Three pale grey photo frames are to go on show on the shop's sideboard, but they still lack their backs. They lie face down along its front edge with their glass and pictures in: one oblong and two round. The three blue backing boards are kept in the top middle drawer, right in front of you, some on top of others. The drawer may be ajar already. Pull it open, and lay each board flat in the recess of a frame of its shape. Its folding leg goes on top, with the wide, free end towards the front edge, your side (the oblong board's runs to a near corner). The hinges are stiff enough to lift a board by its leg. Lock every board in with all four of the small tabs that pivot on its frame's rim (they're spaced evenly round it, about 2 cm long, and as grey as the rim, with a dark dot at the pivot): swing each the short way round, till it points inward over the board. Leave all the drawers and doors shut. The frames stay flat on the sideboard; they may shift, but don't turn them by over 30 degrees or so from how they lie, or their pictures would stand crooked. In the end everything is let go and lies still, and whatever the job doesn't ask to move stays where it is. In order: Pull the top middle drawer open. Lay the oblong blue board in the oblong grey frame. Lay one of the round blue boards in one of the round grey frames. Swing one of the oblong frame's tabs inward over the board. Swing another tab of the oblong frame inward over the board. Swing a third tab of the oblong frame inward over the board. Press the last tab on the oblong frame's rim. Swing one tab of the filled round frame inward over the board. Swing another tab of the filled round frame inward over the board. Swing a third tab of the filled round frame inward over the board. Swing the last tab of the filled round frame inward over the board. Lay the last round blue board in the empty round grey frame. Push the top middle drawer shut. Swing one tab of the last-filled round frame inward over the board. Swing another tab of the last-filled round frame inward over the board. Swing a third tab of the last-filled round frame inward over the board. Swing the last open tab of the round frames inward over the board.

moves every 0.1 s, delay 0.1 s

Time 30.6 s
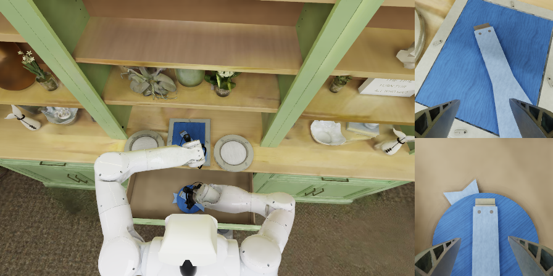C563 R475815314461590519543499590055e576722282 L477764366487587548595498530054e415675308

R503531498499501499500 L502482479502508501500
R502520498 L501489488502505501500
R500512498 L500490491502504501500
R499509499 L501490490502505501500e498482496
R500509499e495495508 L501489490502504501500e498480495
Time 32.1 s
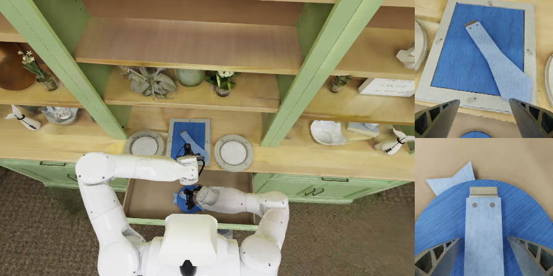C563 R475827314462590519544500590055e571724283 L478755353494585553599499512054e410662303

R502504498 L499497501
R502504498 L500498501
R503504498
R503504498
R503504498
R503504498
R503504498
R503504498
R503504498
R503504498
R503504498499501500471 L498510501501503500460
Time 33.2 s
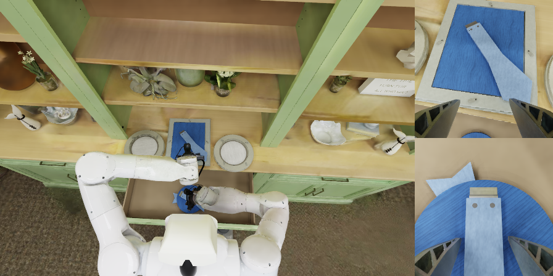C563 R475827314462590519544500590055e571724283 L478754353494584553599499512054e409663303

R503504498499501500471 L497521501502505500460
R504504498499501499481 L493532497501506501460
R504504499499501499487 L494534497500506501478
R504504499499501499487 L493536498500505500494
R504504499499501499487 L493538498501505500500
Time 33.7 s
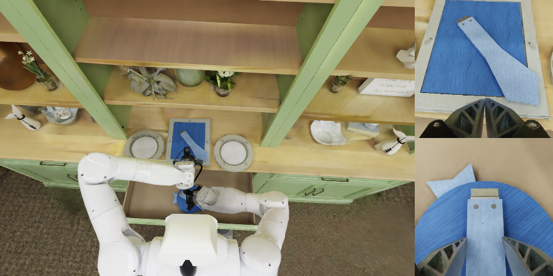C563 R474827314461590519544500590039e571723283 L477767354500582557600499501000e408667304

R504504498 L492540498501505501500
R504504498 L493540498500505501500
R504504498 L495527498500503501500
R504504498 L494516498
R504504498 L495511499e495509498
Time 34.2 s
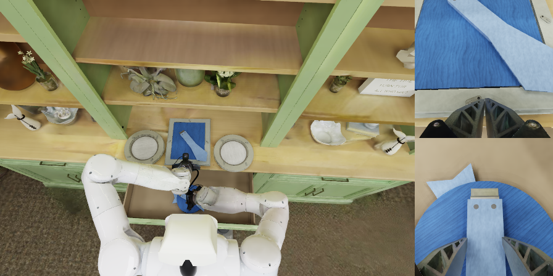C563 R474827314461590519544500590039e571723284 L475781354503581559600500495000e407674304

R504504498 L491507499e491506496
R504504498e499495505 L489503498
R504504499e499495505 L490501499
R504504498 L490501500
R504504498 L492501503
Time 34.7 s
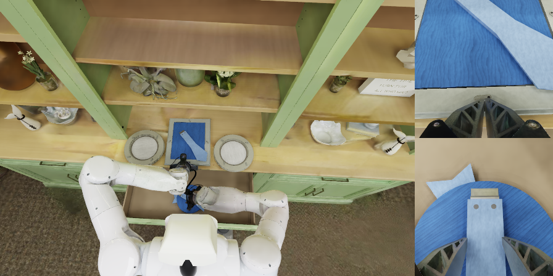C563 R474827314461590519544500590039e571723284 L471782355503581559600500495000e405675303

R504504498 L494501506
R504504498 L496501509
R504504498 L498501509
R504504498 L502501508
R504504498 L506501507
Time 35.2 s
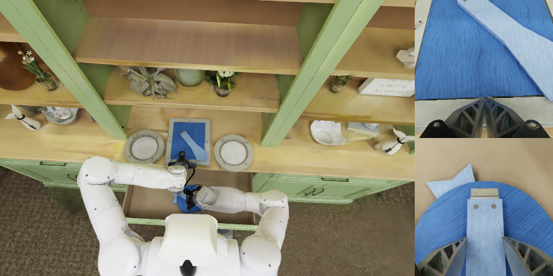C563 R474827314461590519544500590039e571723284 L470782359503581559600500495000e405675303

R504504498 L505496503
R504504498 L502492500
R504504498 L511492511498502500500
R504504498 L519495522497503500500
R504504498 L520495524499503499500
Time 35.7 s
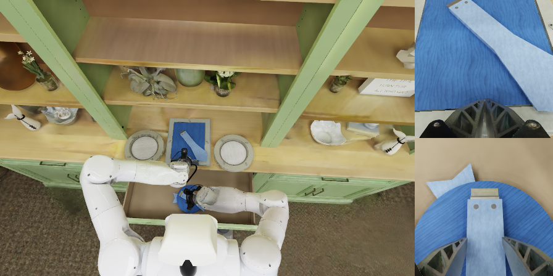C563 R474827314461590519544500590039e571723284 L475779364504582557600500493000e408674305

R504504498 L520498522499503500500
R504504498 L522501523497503500500
R504504498 L521499521498503500500
R504504498 L520500522498503500500
R504504498 L523503523497504500500e521511508
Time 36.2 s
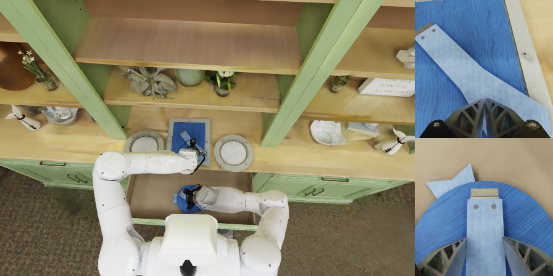C563 R474827314461590519544500590039e571723284 L486778374507584554599500486000e418675309

R504504498 L520502522e519511507
R504504498 L521504521498502500500
R504504498 L523505523497504500500
R504504498 L521503522498503500500
R504504498 L519505522498503500500
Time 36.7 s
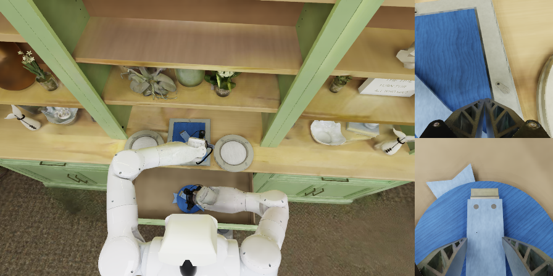C563 R474827314461590519544500590039e571723284 L497779386510586551598500481000e429679311

R504504498 L523507523497504500500
R504504498 L515504516
R504504498 L507506503
R504504498 L502510495
R504504498 L501508491
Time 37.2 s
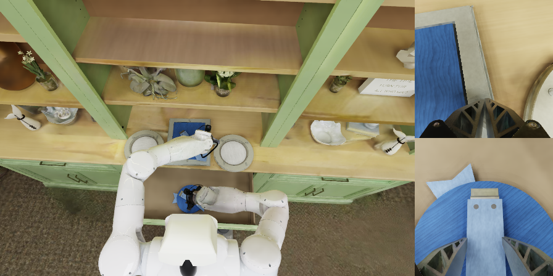C563 R474827314461590519544500590039e571723284 L504782391512587549597499478000e437682312

R504504498 L501504488
R504504498 L498502487
R504504498 L497502488
R504504498 L493502491
R504504498 L490502493e487502499
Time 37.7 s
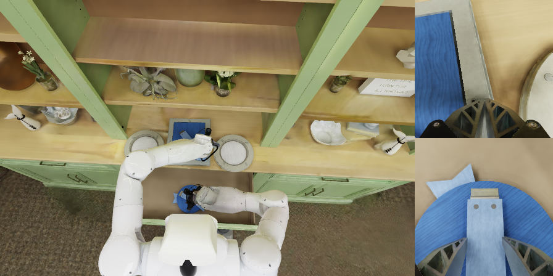C563 R474827314461590519544500590039e571723284 L503782387512587549597499477000e435682312

R504504498 L488502496e487503498
R504504498 L489502498
R503494499e501492506 L489502501
R502485501e503489507 L490501504
R500486502 L492501503
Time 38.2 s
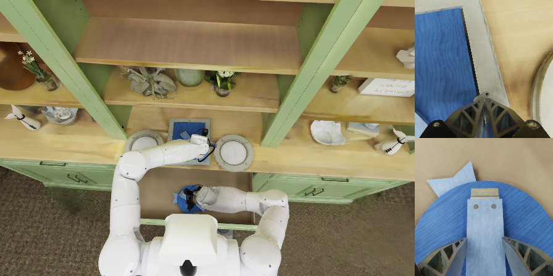C563 R475826313463591518544501590039e572722285 L499782387512587548597499477000e431682312

R501485504501502501490 L494499502
R506486501501503500490 L497498501
R505486501501504501490 L498497501
R503488500500503501490 L498497500
R503490500499503501490 L498497500
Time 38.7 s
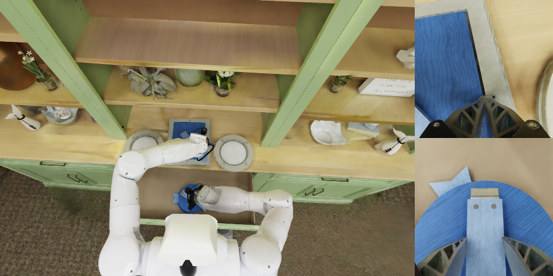C563 R478820313464591520548500588039e575720284 L498781388512587549597500477000e430681312

R502491501 L499498499
R502492501500502501490e504491504 L499499498
R503492500500502501490e503491505 L499499499
R503492501501502500490 L499499499
R502494501
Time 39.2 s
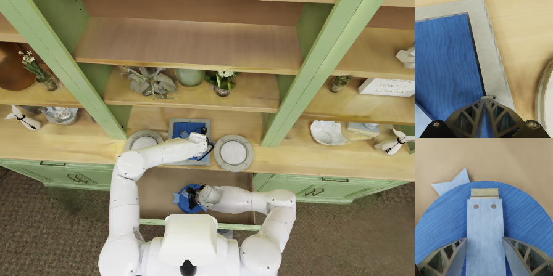C563 R480817313464591521551500586039e577718284 L498780388512587549597500477000e430681312

R500496500
R500497501
R499498501
R499498501
R499498501
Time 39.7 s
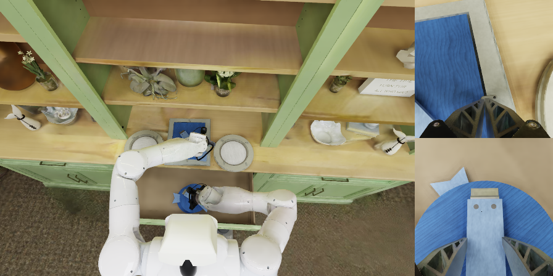C563 R480817313464591522551500586039e577717284 L498780388512587548597500477000e430681312

hold
hold
hold
hold
L492498513502500500500
L484497526503500499500
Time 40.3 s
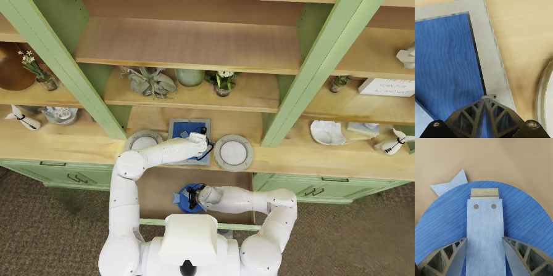C563 R480816314464591522551500586039e577717284 L498779388513587549597499476000e430681311

L477497535504499499500
L484499523503499500500
L485501521503499500500
L485502526503500500500
L478502532504499500500
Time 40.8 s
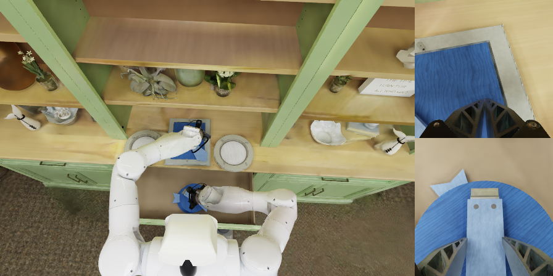C563 R480816314464591522551500586039e577717285 L489778403513583554597499477000e430682311

Re499494505 L487502520
Re499494505 L486504520502500500500
L486505526503501500500
L479505533504499500500
L487504520
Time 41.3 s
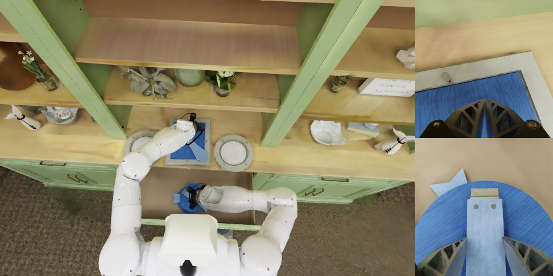C563 R480816314464591522551500586039e577716286 L482779417515580558597498477000e433687312

L487505520503500500500
L486507526505501500500
L486507518504499501500
L494508507
L499508504
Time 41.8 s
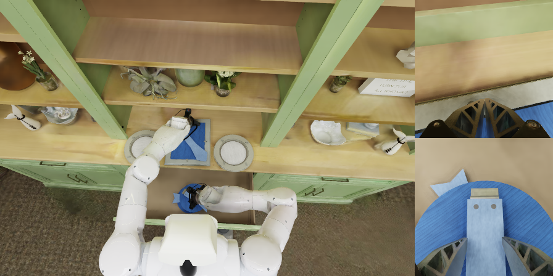C563 R480816314464591522551500586039e577715286 L477781426515577562597499478000e439693311

L494507504
L492503503
Re499495504 L490502501
Re499495504 L490503499
R508488500500504500490 L490502497
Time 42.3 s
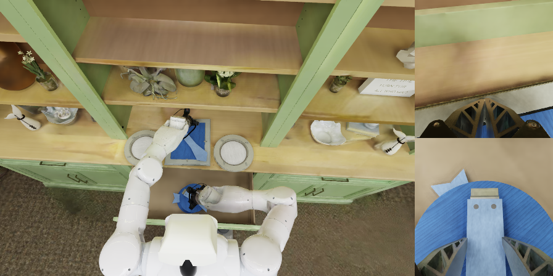C563 R480816313464591522551500586039e579714285 L474782427515576563597499478000e440694311

R516478499500507500490 L490502494
R519473498500508501490 L493502492
R520472498500509501490 L495502490
R520472500500509501490 L499502490
R520473500500508500490 L501502489e484499498
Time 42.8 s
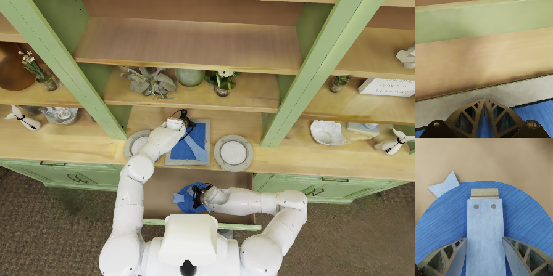C563 R489804312467591527563500578039e586710281 L471782424514576563598500478000e433691311

R521473502500508500490 L505502490e488501498
R520473504500508501490 L507503491
R521474505501509500490 L506496494
R522474506501509500490 L504490496
R518478505500508501490 L492489489499506500500
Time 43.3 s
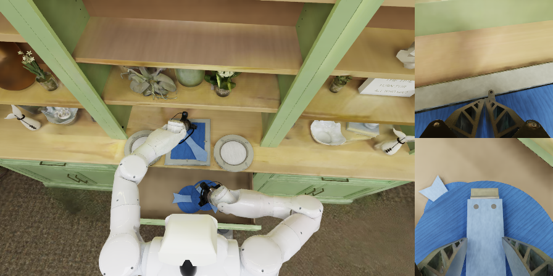C563 R500791313472591531574500568039e595704274 L473781420515577562597500478000e425689310

R516482508500507501490 L480493479498510501500
R515484507500507500490 L468497475497511502500
R515484509501507500490 L471498474497512502500
R514485509501507500490 L471499474498512502500
R515486509500507500490 L472500473498511501500
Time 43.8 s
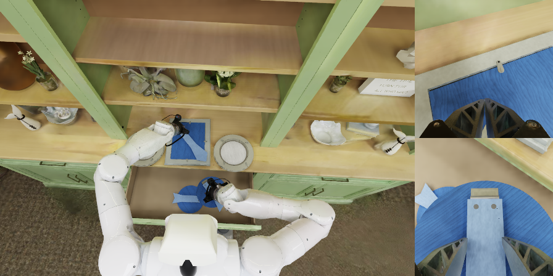C563 R508784316476591534581500558039e600698270 L462778409525580555591500458000e411681306

R514486510500507500490 L472502473497511501500
R515486512500507500490 L472503475497512502500
R514487512501507501490 L472503475498511502500
R517488517501509500490 L472505474497513502500e480497486
R519488519500510500490 L473506473496516502500
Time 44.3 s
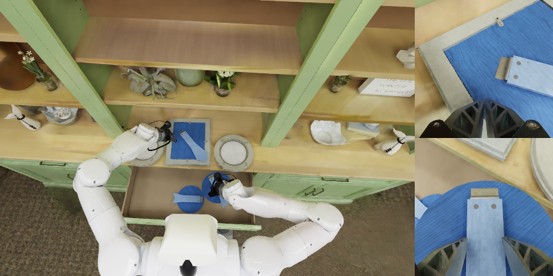C563 R515778321480591537588500548039e602694267 L449780395535583544578500438000e400677300

R512492516501507500490 L481504486498509501500
R513493518501507500490 L489506495
R515494520499509500490 L498508497
R519492529500511500490 L498508492
R518494530501511500490 L499504489
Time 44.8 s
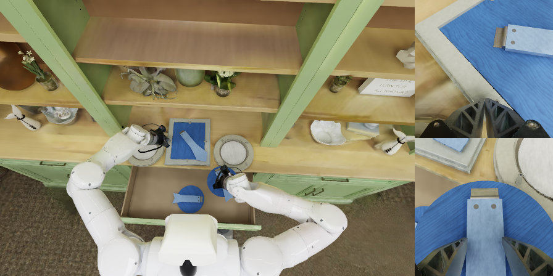C563 R523774330485591539594500535039e603692267 L444782391537584540574499432000e395677298

R516496530501511500490 L501501488
R514499530500511500490 L503501489
R514500532500510500490 L506501492
R514500533500510500490e493507509 L508500494
R513502533500511501490e492509510 L510500496
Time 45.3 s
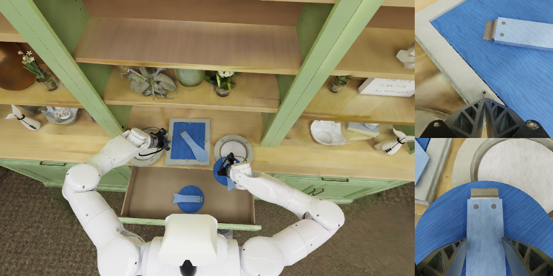C563 R531773345493590542598499519039e601693270 L445782387537584540574500432000e393676296

R511505531500510501490 L511501499
R507504518500506500490 L507501501
R506503516500506500490 L506501502
R506503518500507500490 L504502503
R508502520500507500490 L505502504
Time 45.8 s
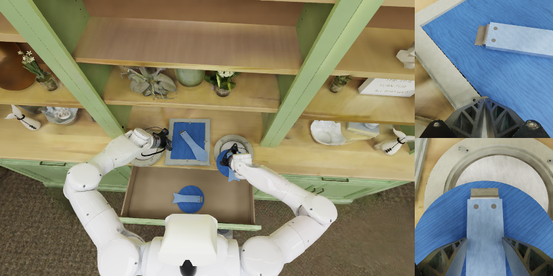C563 R536775356498590543600499506039e598696275 L448782388537584540574499432000e394676297

R505501512500504501490 L503502502
R504501510500503501490 L502500500
R504501510500503500490 L501499499
R504501510500504500490 L501498499
R503500509500503500490 L501497500
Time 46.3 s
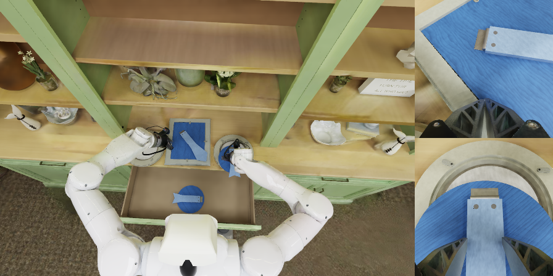C563 R538776361500590543600499501039e596696277 L449781388537584539573499432000e395676297

R502501508500503500490 L500497500
R502500507 L500497500
R502500507500502501490 L501498500
R503500507500503501490 L501498500
R502500505
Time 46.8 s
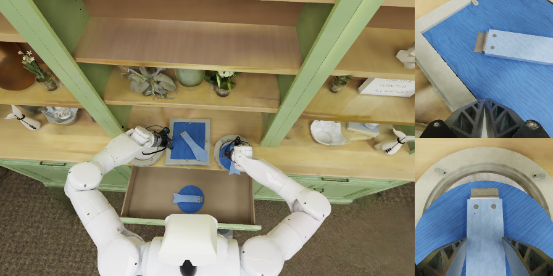C563 R539776364501590543600500498039e594697279 L449780388537584539573499432000e395675297

R500500502
hold
hold
hold
hold
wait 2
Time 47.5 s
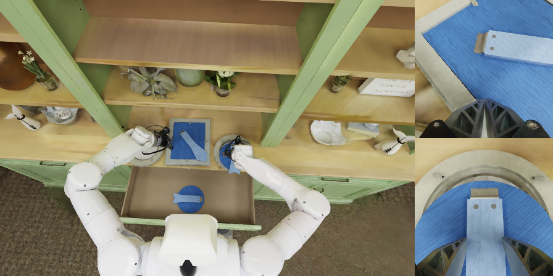C563 R539776365501590543600500496039e594697279 L450780388537584539573499432000e394674296

hold
L499493487
L499486473
L498486474
R501504514 L498484476
R501509529500501499490 L498480474
R501508529 L499481478
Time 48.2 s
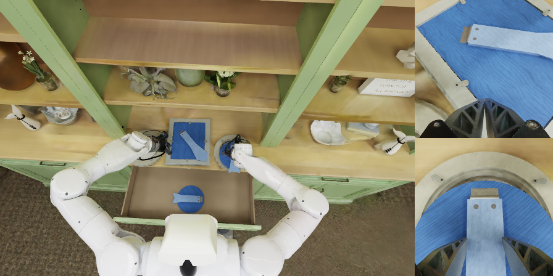C563 R540778370502590543600500496039e592697281 L449772375537584539573499432000e386671288

R500507514 L499478482
R501507504 L498476483
R500508500 L498475486
R500506499 L499486492
R500504499 L499489495
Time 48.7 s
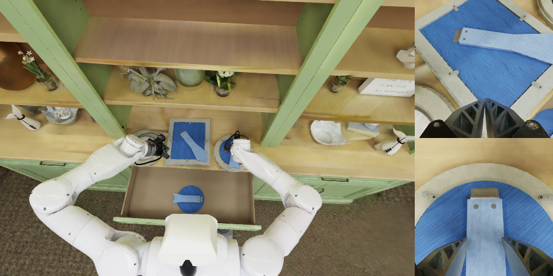C563 R540781374503590543600499495039e589699284 L448762368538584539573499432000e380667279

R500503500 L498488494
R500503500 L499487495
R500503499 L499489497
R500502499 L500491497
R500502499 L500492498
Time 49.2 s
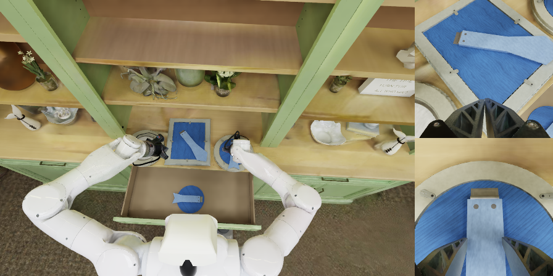C563 R540781374503590543600499495039e589699284 L448757365537584539573499432000e378667275

R500503499 L500493498
R500503499 L499494498
R500503499 L500494498
R500503499 L500495498
R500503499 L500496500
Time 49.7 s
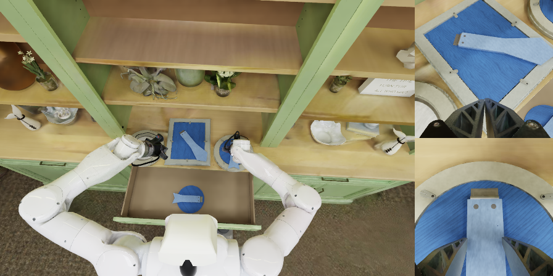C563 R540781374503590543600499495039e589699284 L448754363537584539573499432000e377666274

R501503499
R501503499
R501503498
R501503498
R500503498
R500503498
R501503498
R501503498
R501503498
R500503498
R500503498
R501503498
R501503498499500500516 L497510511
R501503498499500500516 L496521521501501499500
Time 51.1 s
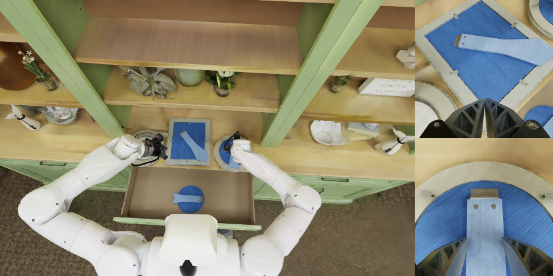C563 R540782374503590544600499495041e589699284 L448754365538584540573499432000e378667275

R500503498499500500513 L496521517
R499503497 L495524515
R499503497 L496526521501500500500
R499503497 L496524517
R499503498 L497526515500500500500
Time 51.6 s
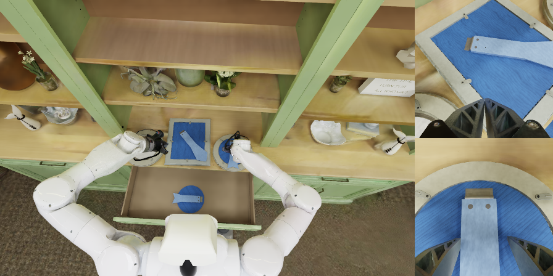C563 R540782375503590544600499495053e589699284 L446765376538583541573500432000e383669283

R499503498 L497528520
R498503497 L496529517500501500500
R498503497 L497529517501501499500
R499503497 L496531518
R499503497 L497524512
